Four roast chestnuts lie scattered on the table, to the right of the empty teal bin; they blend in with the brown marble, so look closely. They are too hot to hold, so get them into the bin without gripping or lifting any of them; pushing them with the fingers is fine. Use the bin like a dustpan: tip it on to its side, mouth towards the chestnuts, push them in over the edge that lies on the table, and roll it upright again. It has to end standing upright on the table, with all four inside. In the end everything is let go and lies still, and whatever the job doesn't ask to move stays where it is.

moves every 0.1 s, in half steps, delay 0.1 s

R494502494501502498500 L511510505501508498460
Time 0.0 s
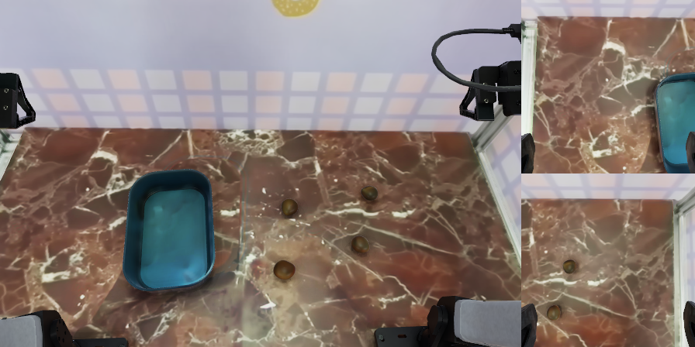C557 R596592345496588547600503504098 L417592335500587549600497506098

R488504488501506498500 L523520509502518497460
R469516479503508499500 L548542522505538491482
R453518469505510499500 L574552528511558486500
R437526457507510500500 L596562530513574482500
R429532455508512498500 L606562529514580481500
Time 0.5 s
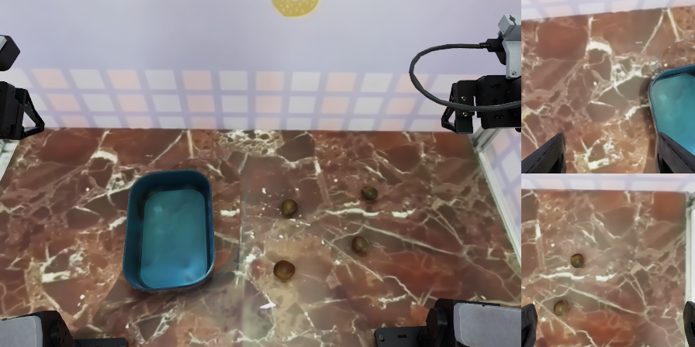C557 R587598341495589545600503506098 L423604339514587547599492485058

R425538454507512500500 L611562530517584480500
R427538458509514501500 L612564531516586477500
R426538460508514502500 L611570532515586476500
R425538462510514503500 L610572531515586476500
R427538465508512502500 L611570530515586476500
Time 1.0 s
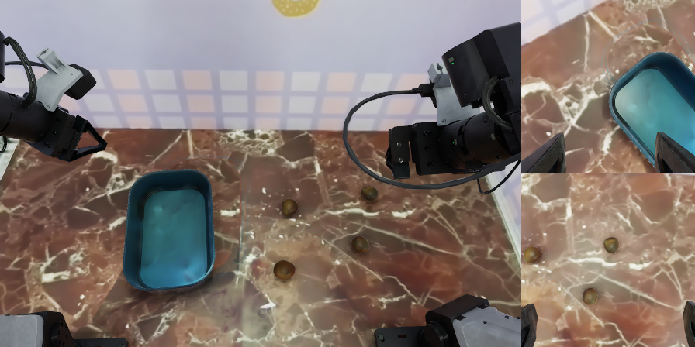C557 R566608331492589546599503512098 L440621346546581537578484439058

R433536468508512502500 L609566529516588474500
R441530474507510504500 L606564527517584475500
R448526478507510504500 L600558528520580475500
R459522482506508501500 L589548531523570474500
R466520486504506500500 L579540536524564475500
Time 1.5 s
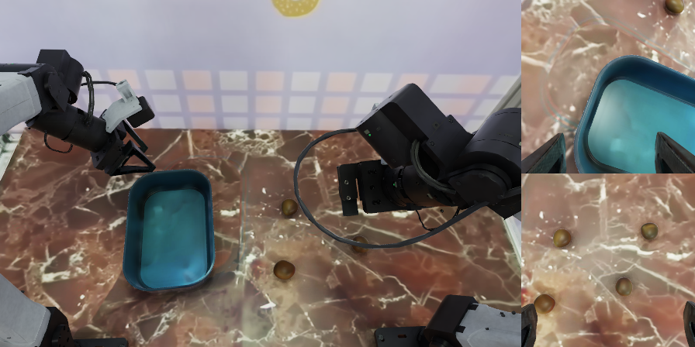C557 R551616323490589545599504516098 L457641351567574507537475411058

R478510494507506500500 L561532535525548478500
R485504498508506498500 L548528529523538481500
R493500503505504499500 L535512523519526484500
R501502505503504499500 L529502522518518485500
R505500508 L523488521516512486500
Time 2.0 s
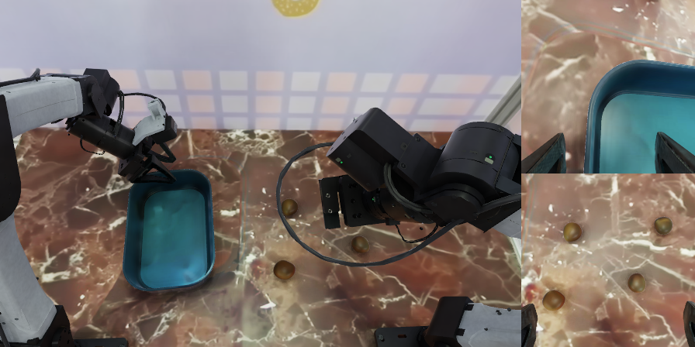C557 R547618321490588546599503516098 L463651353572569496516478404058

R503500507 L520482517512508488500
R502500504 L517482515509506489500
R502500504 L517482515508504491500
R504500505 L517482515508504491500
R504500505 L517482515508504491500
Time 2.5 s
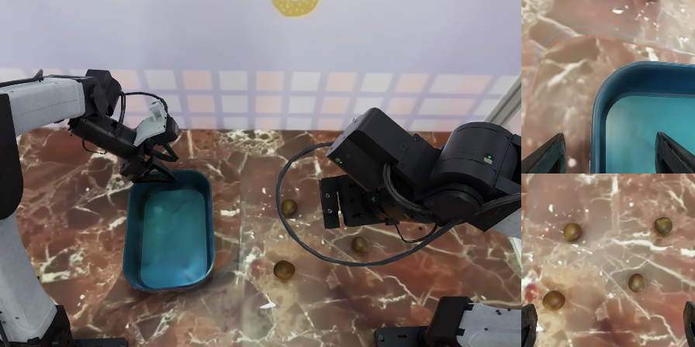C557 R547618321490588546599503516098 L464651354573569496514480403058

R502500504 L517482515508504491500
R502498504 L517482515508504491500
R502498504 L517482515508504491500
R501498505 L512484514507504492500
R502498504 L508490510504502493500
R502498504 L504496505
R501498505 L503498502
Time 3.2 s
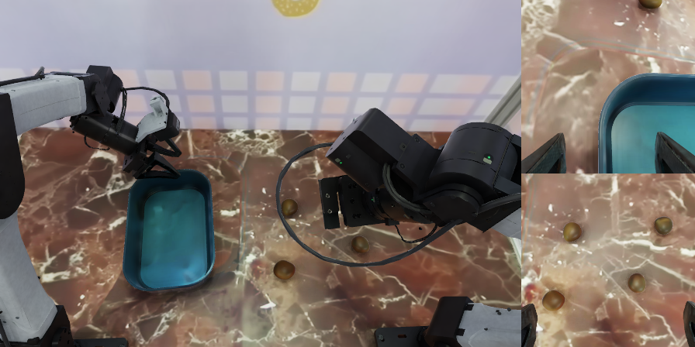C557 R547618321490588546599503516098 L465649355575566497512483402058

R502498504
R502498504
R502498504
R501498505
R502498504
R502498504
R502498504
R502498504
R502498504
R502498504
R502498504
R502498504
hold
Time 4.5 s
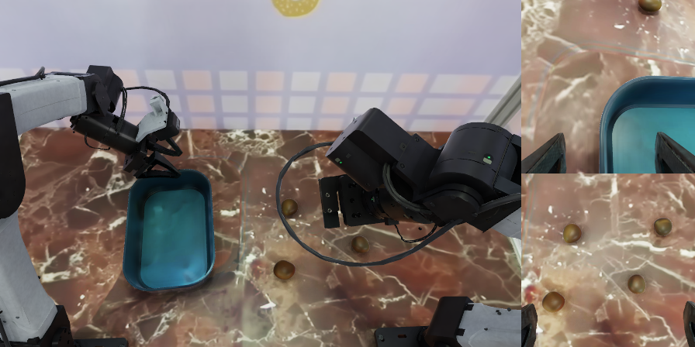C557 R547618322490588546599503516098 L466649356576565497512483402058

hold
hold
L499516497500496500500
L499532497500494500500
L503550483495494501500
L507564469485494502500
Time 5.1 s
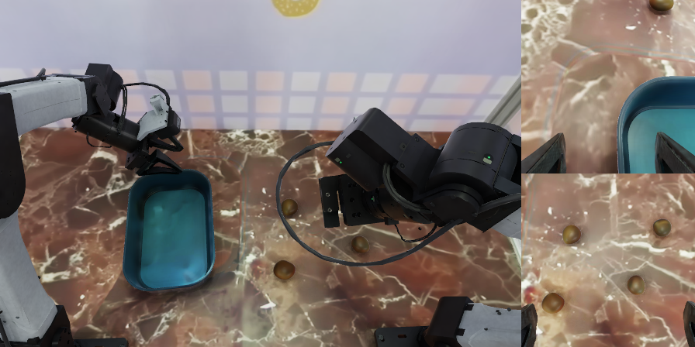C557 R547618322490588547599503515098 L466651359576565502512490401058

L507558469483496501500
L504548470483496501500
L499532474486496503500
L498522476489496503500
L497518477489496503500
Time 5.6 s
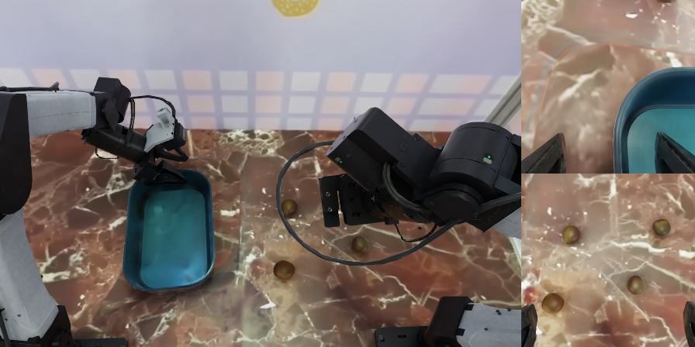C557 R548618322490588547599503515098 L468657357576565501512488401058

L495518478489496503500
L495516478489496503500
L495516478489496503500
L495516478489496503500
L495516478489496503500
L495516478489496503500
L495512485492496502500
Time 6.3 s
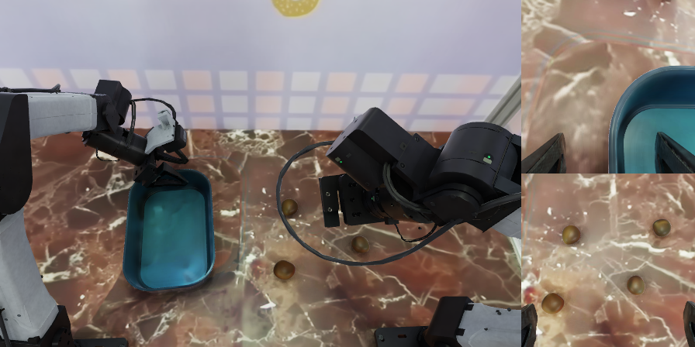C557 R548618322490588547599503515098 L468659355576565500513485402058

L495506492
L498502496
hold
hold
hold
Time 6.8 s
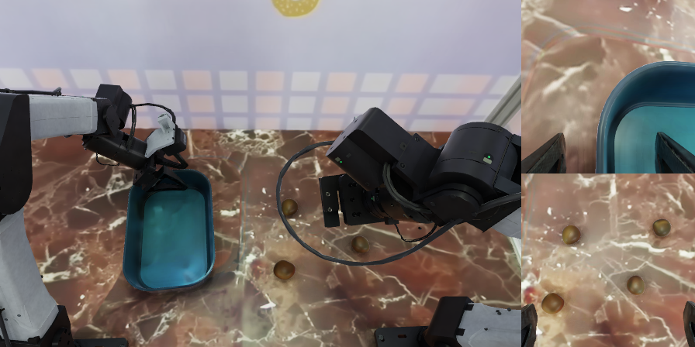C557 R548618322490588547599503515098 L468659355576565499514482403058

hold
hold
hold
hold
hold
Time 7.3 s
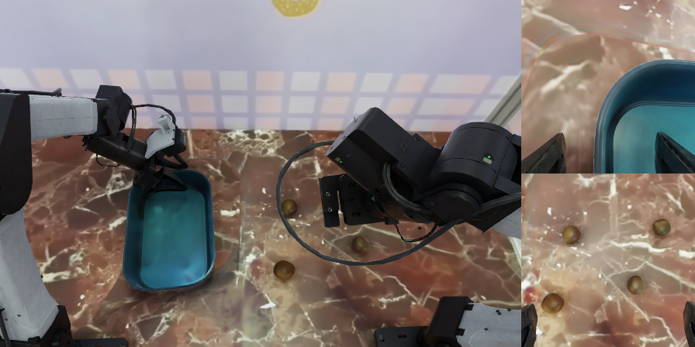C557 R548618322490588547599503515098 L467660354576565499514482403058

hold
R502500501503502502460 L499496502502500501460
R502500501508506502460 L499496502502500501460
R503508499512508503460 L499496502502500501464
R500514500517510503461 L499496502503500499481
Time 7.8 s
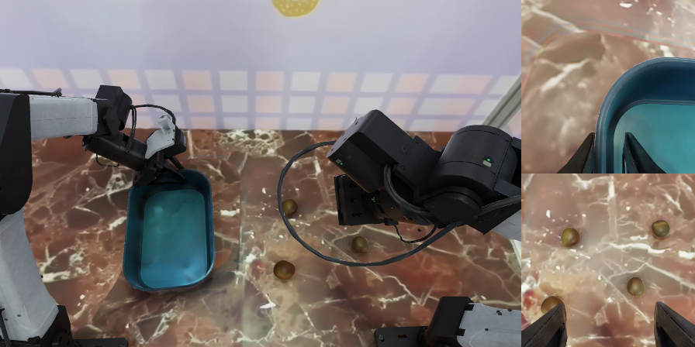C557 R548619323491586550599503512047 L467660354575566499515482403005

R496526495521510504473 L500494500501500498495
R494532494524512503492 L500496500501500498495
R494540491527514505500 L498488499500502507495
R492544490533516508500 L495482497500502516495
R489550487534516506500 L489466498500502538495
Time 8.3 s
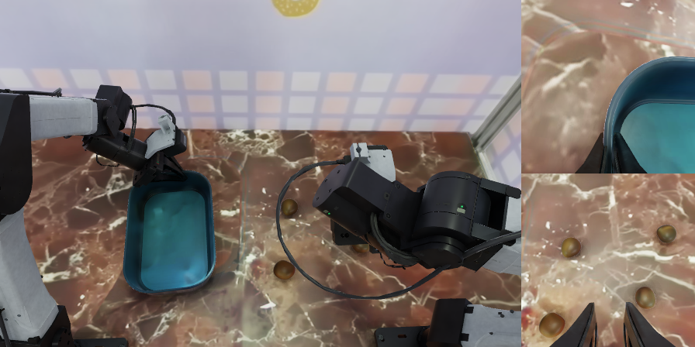C557 R545628320491578562599505509020 L467660353574567498515481403005

R489552487535518507500 L485452505503502556495
R487552490534518509500 L482446515507502570495
R488554488534516509500 L476448520509500573495
R488554488533514508500 L471460520507498577495
R488552486531512507500 L466468517506498579495
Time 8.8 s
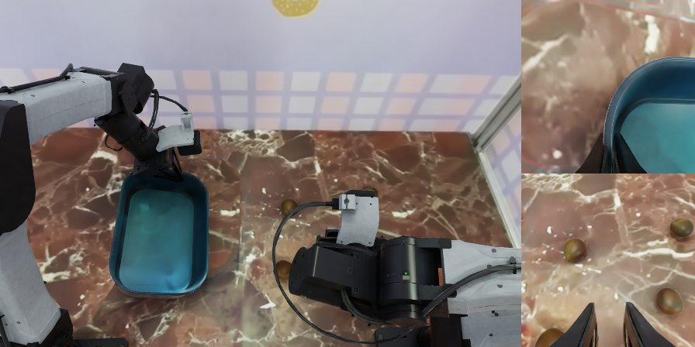C557 R542641316492564577600508504020 L466652350540591490516483403005

R488550488527510505500 L465474519508498580495
R488548488523508505500 L464486518507498581495
R492544490520506505500 L463502515504496582495
R495542490517504503500 L461508514503496584495
R495536492513504501500 L462508517504496582495
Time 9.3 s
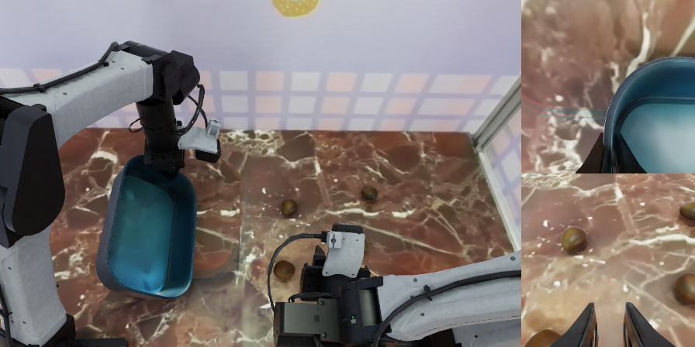C557 R540653314494553584600509501020 L462648348491599488518490402005

R495534492512502500500 L463508519507498581495
R494528494510500499500 L467510520509500573495
R497526493508500498500 L471512520510500565495
R499520495508498498500 L478506521510500548495
R499518495505498499500 L482500522510500537495
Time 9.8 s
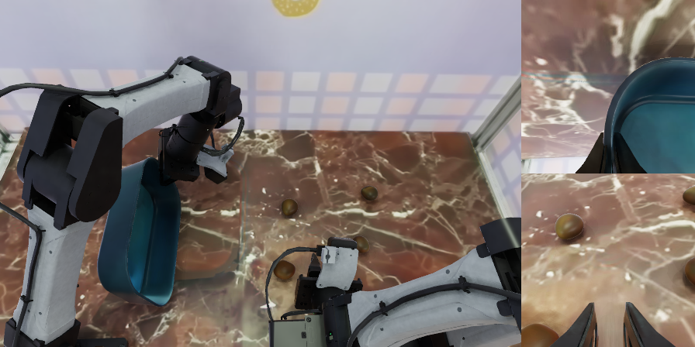C557 R539660313496550587600510499020 L459651347450586486520496402005

R494508494509496501500 L488506521509502524495
R491500492511494502500 L491516518507502516495
R498502496507496497500 L493522515504504512495
R506508501501500491500 L494524513502504508495
R506510501499500490500 L492518505499504509495
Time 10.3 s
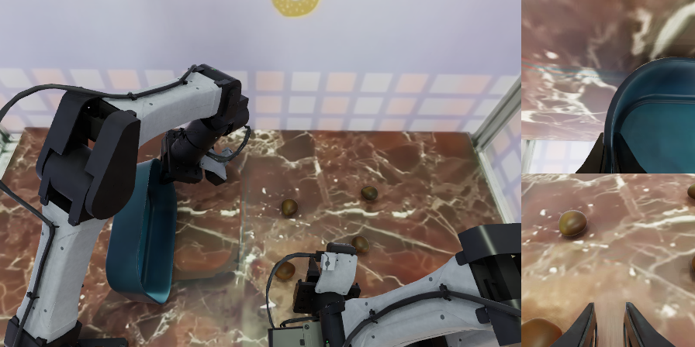C557 R538661312494548588599512500020 L459653349445583490521503402005

R504508500498498492500 L490514501497504510495
R503506499499498495500 L491512499497504510495
R504506498498498492500 L490512501497504510495
R503506499498498492500 L490512501497504510495
R501506498499498495500 L490512501497504510495
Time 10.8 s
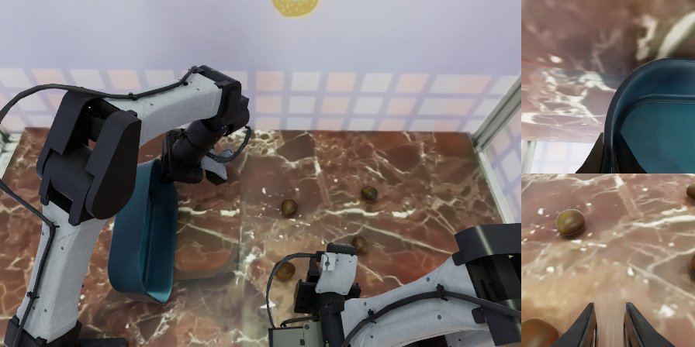C557 R538661312495548588599511500020 L459653349445583490521503402005

R501506498499498495500 L490512501497504510495
R501506498499498495500 L490512501497504510495
R501506498499498495500 L492510502497504510495
R504506498498498492500 L493508500498504508495
R504506498498498492500 L496502502
R501506498500498493500
R501506498499498495500
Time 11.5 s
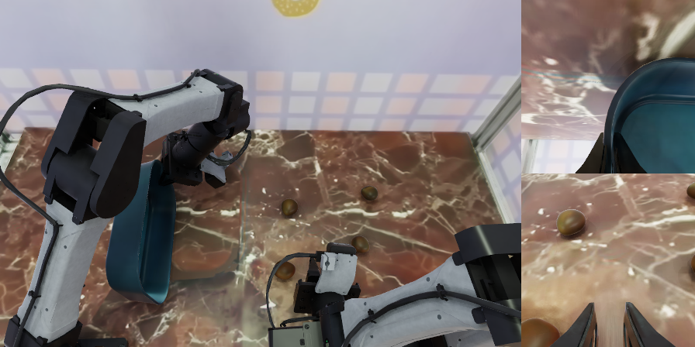C557 R538661312495548588599511500020 L458654349442581490520502402005

R501506498499498495500
R502504497498498492500
R504506498498498492500
R501506498499498495500
R501504498499498495500
R501506498500498493500
R501506498500498493500
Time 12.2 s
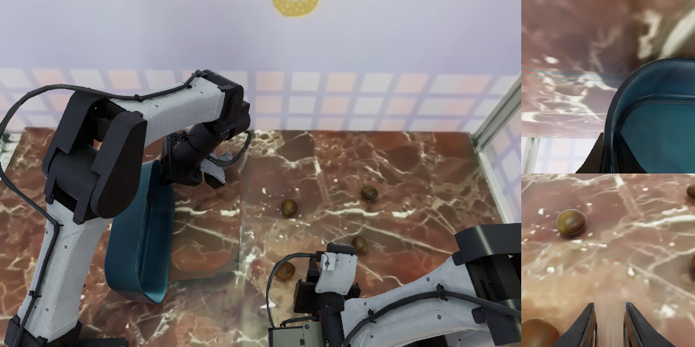C557 R538661313495548588599511500020 L458654349441580490519502402005

R501506498499498495500
R501504498500498493500
R504504498498498492500
R501506498497498493500
R501506498499498495500
R494514499499498495500
R488522500498498492500
R478530501498498492500
R467532504500498493500
R457524505
R455514505498498496500
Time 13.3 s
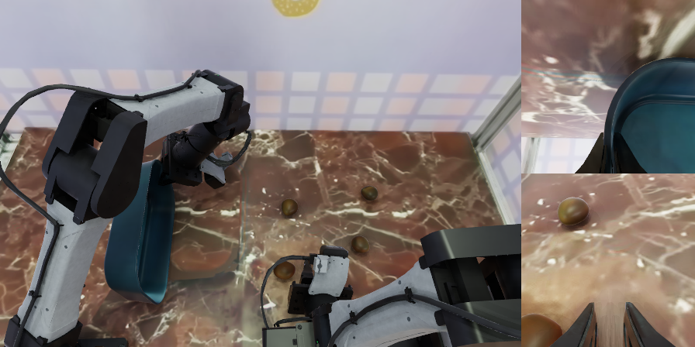C557 R535666313495548588599511500020 L458654349441580490519502402005

R451506508499500495500
R448504508499502495500
R437504511498502492500
R431502514498498487500
R413504520498492487500
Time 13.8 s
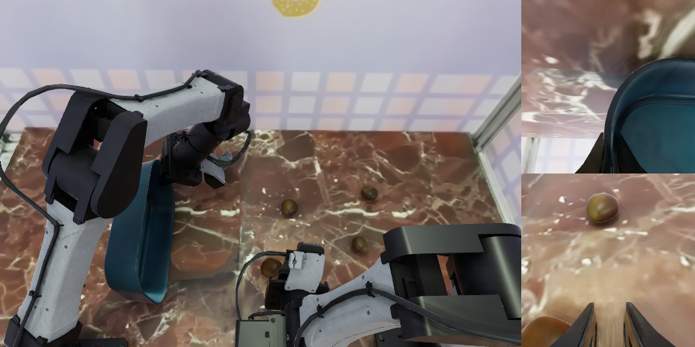C557 R524666316497548588599512497020 L458654349441580490519502402005

R404504524498488487500
R409506522498484487500
R416506519497480486500
R429508513496478484500
R435510510496476484500
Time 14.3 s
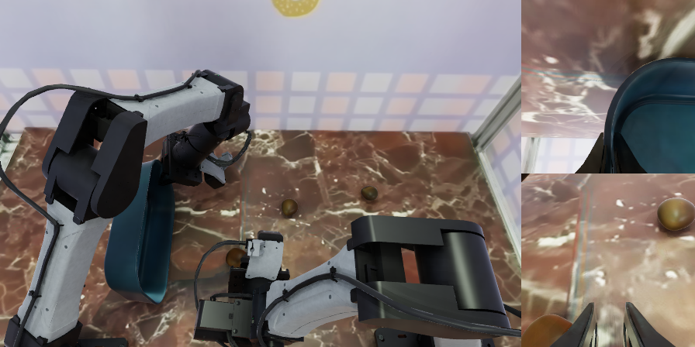C557 R507666321491547588599513504020 L458654349441580490519502402005

R441512509496476484500
R445512506496474484500
R447514506496474484500
R450516502496472484500
R455520501497472482500
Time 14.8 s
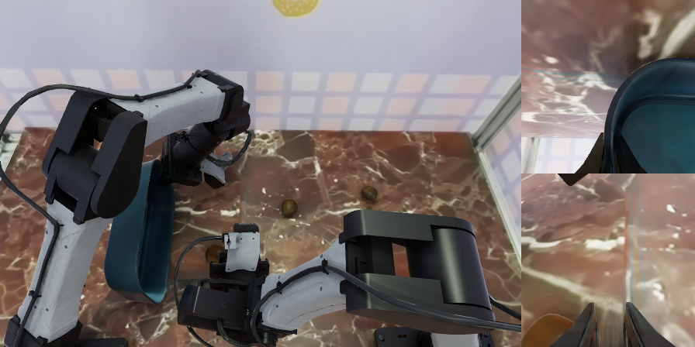C557 R497665323480547586598512516020 L458654349441580490519502402005

R459522498497470482500
R460524497496468484500
R464528494494466482500
R465534493495464481500
R462534489494462482500
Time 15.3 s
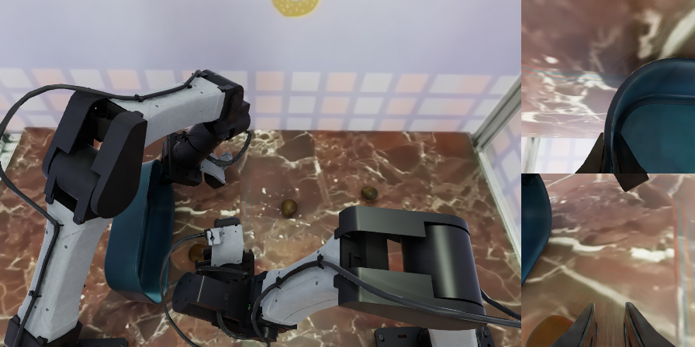C557 R488664325466546582594514531020 L458654349441580490519502402005

R457534486493456484500
R455534482494452487500
R450534479494448487500
R447536472494444487500
R444530473495444490500
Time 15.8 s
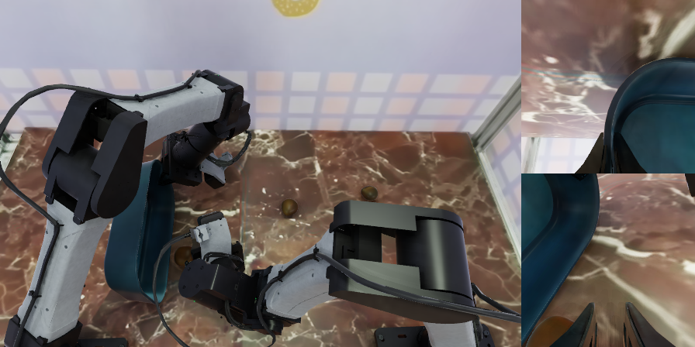C557 R479664325447546571584517552020 L458654349441580490519502402005

R441524474495446492500
R443522470496462495500
R441518466496476500500
R436506466497486501500
R435496465499490502500
